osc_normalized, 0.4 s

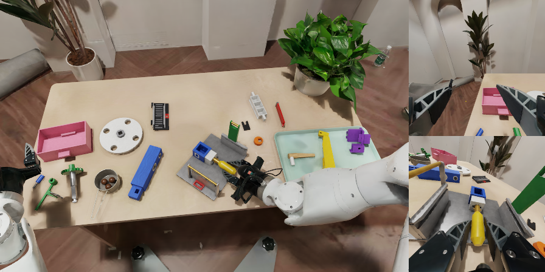R 449 -81 33, 64 59 -49, 75 -61 25, 24. L 442 512 206, 92 34 -18, 32 -94 -13, 82. Camera 83 16 816, 53 -2 -85, -5 -100 0

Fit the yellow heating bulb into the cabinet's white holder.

[0.017, 0.020, 0.001, 0.000, 0.000, 0.000, 1.00, 0.000, 0.000, 0.000, 0.000, 0.000, 0.000, -1.00]
